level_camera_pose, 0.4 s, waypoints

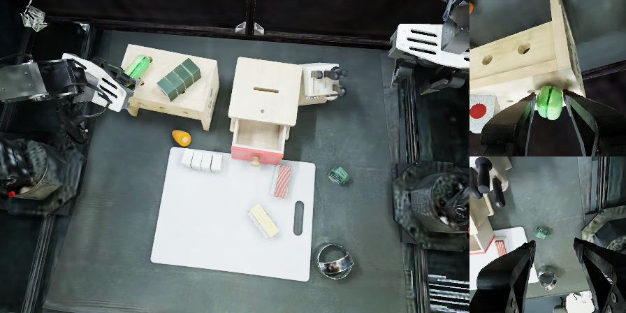R 308 479 252, 1 100 -1, 97 -1 -24, 41. L -225 587 326, 31 84 45, -84 1 55, 29. Camera 728, 0 97 25, 100 0 0
R577620313501600499597499476041 L444647332531584545416501555029

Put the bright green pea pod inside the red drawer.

R577620313501600499597499476042 L446631331523593528412508547019
